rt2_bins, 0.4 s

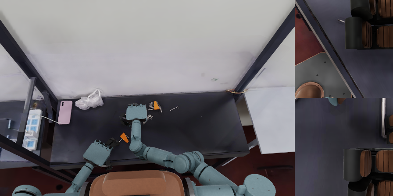R 471 32 32, -27 6 -96, -86 43 27, 77, tips -75 -64 115, -94 -153 119, -71 -165 115, -14 -82 62, 6 -92 54. L 252 159 41, -18 3 -98, 97 -13 -18, 117, tips -79 58 118, -105 188 105, -81 201 100, -12 82 61, 8 92 53. Camera -28 -20 1284, 45 -3 -89, -5 -100 1

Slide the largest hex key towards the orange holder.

0 129 129 127 128 128 128 119 128 128 128 128 128 128 128 129 128 128 128 128 128 128 128 128 128 128 128 128 128 52 128 128 128 128 128 128 128 128 128 128 128 128 128 128 128
